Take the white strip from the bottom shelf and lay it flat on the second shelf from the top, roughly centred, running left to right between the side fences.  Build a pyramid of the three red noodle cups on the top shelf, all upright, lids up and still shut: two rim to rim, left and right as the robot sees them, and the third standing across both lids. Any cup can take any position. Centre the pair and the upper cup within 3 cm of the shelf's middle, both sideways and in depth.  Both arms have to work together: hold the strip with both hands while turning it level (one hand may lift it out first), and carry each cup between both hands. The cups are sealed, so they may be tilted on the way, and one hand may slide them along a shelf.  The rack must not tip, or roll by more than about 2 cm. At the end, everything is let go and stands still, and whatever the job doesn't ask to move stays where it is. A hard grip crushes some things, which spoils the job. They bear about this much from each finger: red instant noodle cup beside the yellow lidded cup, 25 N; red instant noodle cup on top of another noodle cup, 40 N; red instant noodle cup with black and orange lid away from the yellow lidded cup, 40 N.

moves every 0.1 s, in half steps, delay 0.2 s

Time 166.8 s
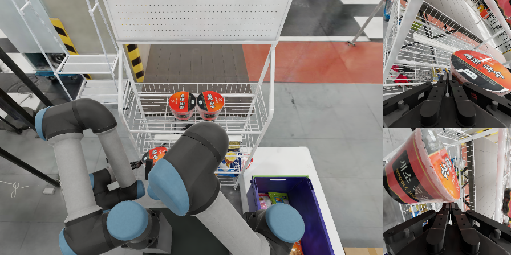C556 R473735362503566575513425565001 L439749362563551559573436476001

R539372502517508508499 L543366516516508505499
R544366508518508509499 L549360522518508506499
R549364518520508510499 L554358531519510505499
R558354529523508510499 L562344545522510507499
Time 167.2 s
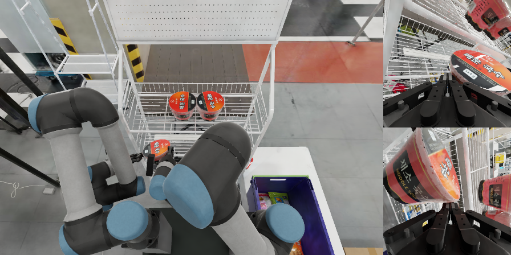C556 R479717362504560580518421558001 L444729365563548560575441469001

R567346544526510509499 L572336560525512507499
R552380537521508509499 L559372548519508505499
R557378544521508509499 L563372556519508505499
R563380553521508509499 L568374562519508505499
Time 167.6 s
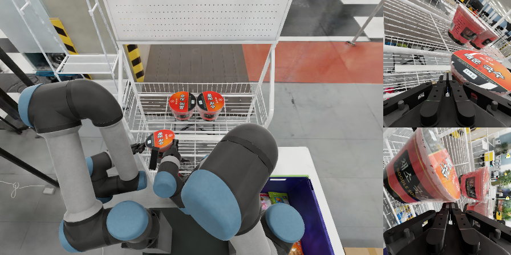C556 R485702365505553584522417551001 L450713370564545562575446462001

R570372563524508508499 L576364575521510506499
R579368575526508509499 L585358590524510508499
R562398560521506509499 L568388572519508505499
R566398565521506509499 L572388577521508506499
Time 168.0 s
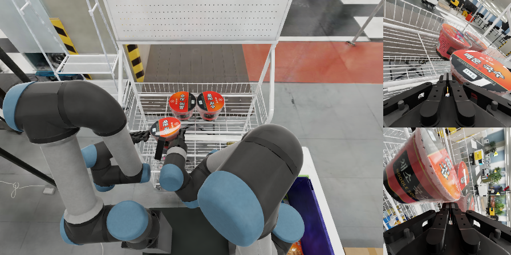C556 R493688371507546589526413543001 L457698378565541564575452455001

R546428548515502507499 L553420556515506504499
R532448534511502506499 L539446538510504503499
R517468521506500505499 L524468521506504502499
R507482510 L516484509
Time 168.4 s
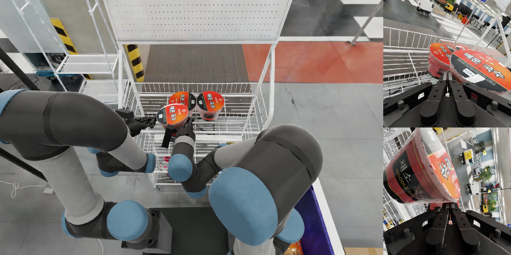C556 R501676379509538592530411534001 L465684388566538565575458449001

R502488504 L509492504
R499492502 L507496500
R497494500 L506498499
R497494500 L504498498
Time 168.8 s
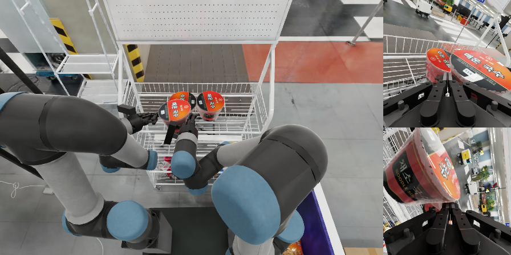C556 R502674380509537592530411533001 L467682389566537565575459448001

R496494499 L504500498
R502490507503498502499 L511492506
R509484512 L516486515503502500499
R515480519505500504499 L523480523504504501499
R519476525506500505499 L527476528506504502499
R521474526506502505499 L528474529506504502499
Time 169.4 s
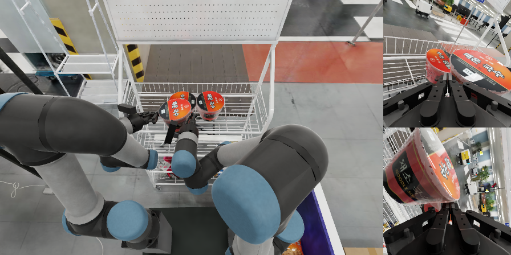C556 R503674381509536593531410532001 L468681390566537566575460447001

R522474527506502505499 L529472532506504502499
R521474526506502505499 L527474528505504504499
R521478529506500505499 L527478531505504504499
R521480531506500505499 L529480532505504504499
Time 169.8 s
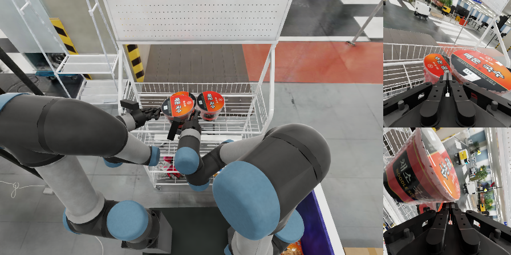C556 R506672384509535593532410530001 L470679394566536566575461446001

R523482533508500506499 L529482535505504504499
R518486526506500505499 L524488528
R518488526506500505499 L524490528
R518490529506502505499 L525490529505502504499
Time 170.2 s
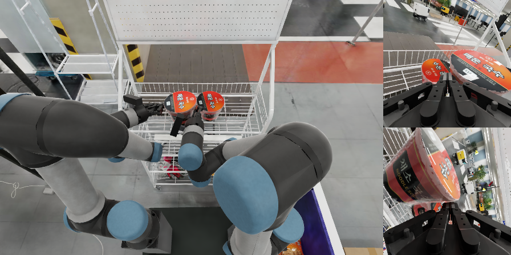C556 R509670387509533594533410528001 L473676398566536566575464444001

R521490531506502505499 L527490533505502504499
R522492534506502505499 L530494536505502504499
R525494537506502505499 L531496539505504504499
R524496538506502505499 L531498539505504504499
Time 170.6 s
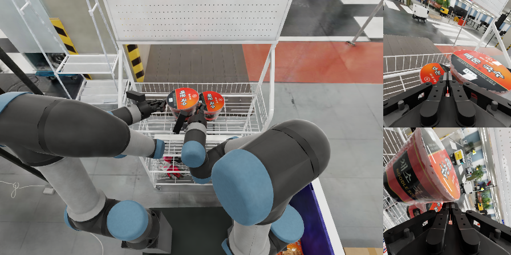C556 R512669391510531595535410526001 L476674402566535566575466443001

R518498529 L525500529
R517500531 L525502529
R519500532504500505499 L526502532502502504499
R522502534504500505499 L529504535502502504499
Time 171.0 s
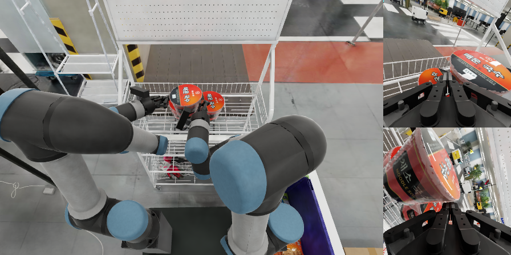C556 R514669395510529595537410523001 L479673406567535566575468442001

R517500528 L524504528
R518502529 L525506529502504504499
R517502531504500505499 L524506531
R520504533505500504499 L527508533502504504499
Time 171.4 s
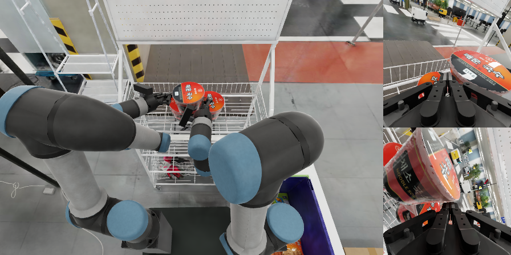C556 R517669398510528595538410522001 L481673409566535566575470441001

R517502528505500504499 L522506527
R517504528505500504499 L522508527502502504499
R515504527505500504499 L522508527
R515504527 L522510527502502504499
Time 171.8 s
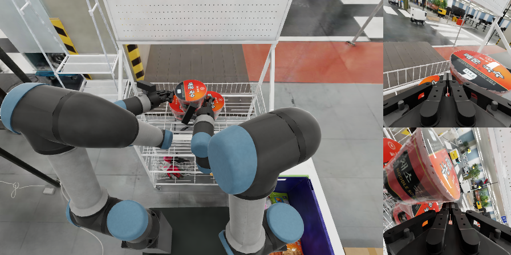C556 R519670401511527596539411521001 L484673413566535566575471440001

R515506527504500505499 L522510527
R513504523 L519510522
R511504521 L518510519500502503499
R511504518 L517512518
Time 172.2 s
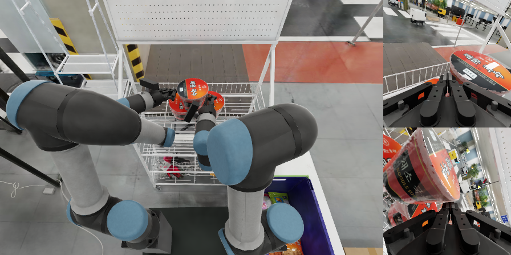C556 R522671405511526596541411520001 L486673417566535566575473439001

R511504518503500502499 L517512518500502503499
R509504517 L517512518
R508504516 L515512517
R508504516503500502499 L515510514500502503499
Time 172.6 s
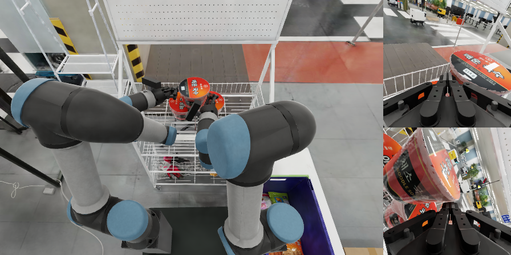C556 R523672407511526596542411519001 L488674419566535566575474439001

R506502515 L513510513
R505502514 L512510511
R504500511 L511510508
R503502510 L510512507
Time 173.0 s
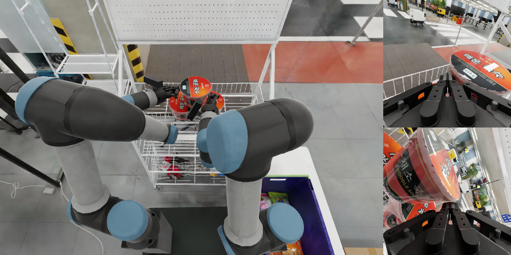C556 R524673408511525596542411518001 L489674421566536566575475439001

R502502507 L508512506
R501502506503500502499 L509512504502502501499
R501502506 L508512503
R501504506 L508512503
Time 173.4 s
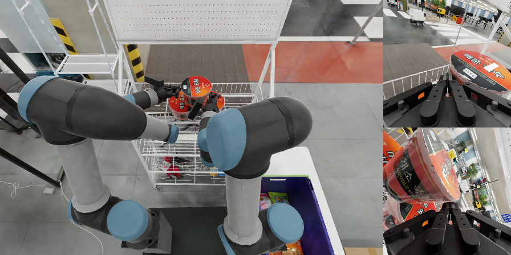C556 R525673409511525596542411518001 L490675421566536566575476439001

R501504506 L508512503
R501504506 L508512503
R501504506 L508512503
R501502506 L508512503
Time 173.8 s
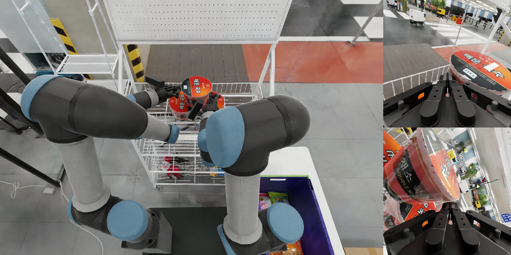C556 R525674410511524596543411517001 L490676422566535566575476438001

R501502506 L508512503
R501502506 L508512503
R501504506 L508512503
R499502504 L506510502
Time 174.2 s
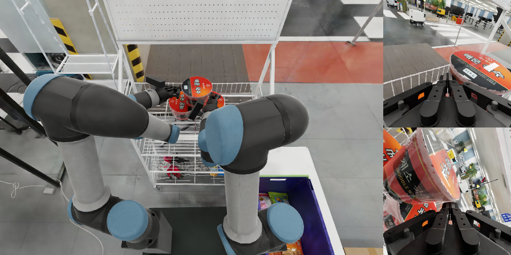C556 R526675410511524596543411517001 L490677423566535566575477438001

R499502504 L506510502
L504510501
L504510501
L503508500
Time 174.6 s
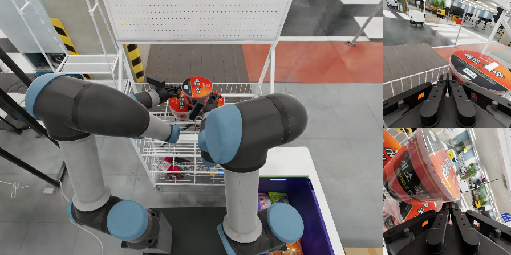C556 R526676411511524596543411517001 L491677423566535566575477438001

L504508498
L504508498
L504508498
L504508498
R506498499 L493508502
R514498495 L482506507
R514496495 L480506507
R509492484 L477502497
R502488474 L477498487
R497486465 L478494476
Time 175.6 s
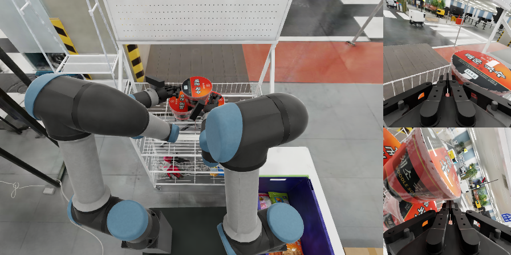C556 R527676410511524596543411517001 L489677423566535566575477438001

R492484458 L479490469
R488484456 L480488464
R494460432502500501529 L453466446499500502529
R499436409502500501529 L427444431499500502529
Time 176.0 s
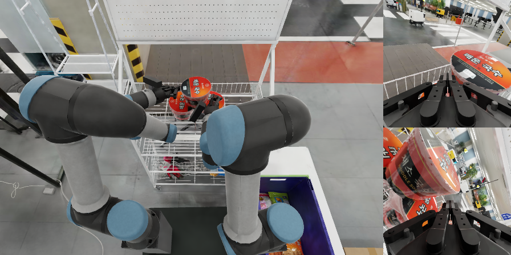C556 R526675406511524596543411518001 L487676421566535566574477438001

R505414385502500501540 L403422416499500502540
R508400370502500501540 L388410407499500502540
R510394362502500501540 L380402401500500500540
R510418392502500501540 L405426423500500500540
